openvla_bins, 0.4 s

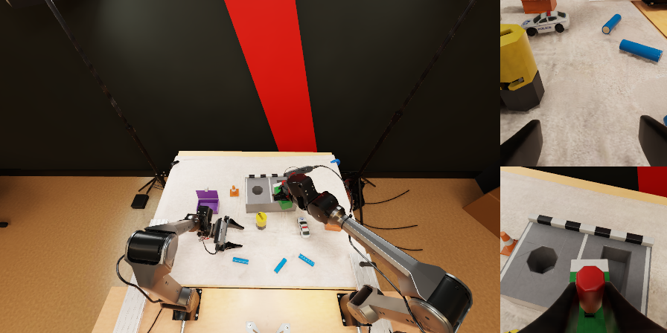R 136 80 775, -20 -16 97, 95 -26 16, 17. L -42 295 828, 92 30 24, -8 77 -63, 69. Camera 876, -3 -63 -77

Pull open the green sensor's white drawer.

117 154 104 126 102 99 0 128 128 128 128 128 128 180
